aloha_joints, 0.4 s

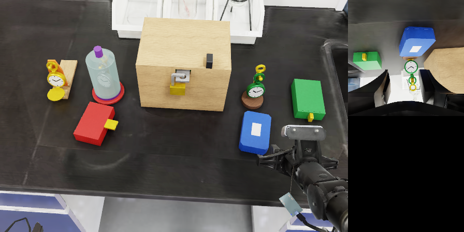R joints 8 92 -44 -3 -2 11, 413 -245 124, 77 10 -63, -5 99 9, 38. L joints 0 0 1 -1 16 8, 185 303 170, 97 -1 -23, 4 99 14, 88. Camera 17 -17 816, 56 4 -82, 7 -100 0
[-0.006, 0.005, 0.022, -0.015, 0.287, 0.145, 1.00, 0.148, 1.607, -0.769, -0.054, -0.032, 0.195, 0.43]

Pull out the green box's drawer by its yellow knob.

[-0.006, 0.005, 0.022, -0.015, 0.287, 0.145, 1.00, 0.057, 1.746, -0.920, -0.194, -0.089, 0.269, 0.42]
